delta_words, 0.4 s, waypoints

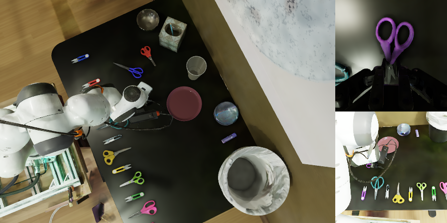R -152 1399 212, 1 100 0, 98 -1 21, 22. Camera 1414, -1 99 13, 100 1 0

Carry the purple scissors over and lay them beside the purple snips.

R up 25 tipaway 0 close 22
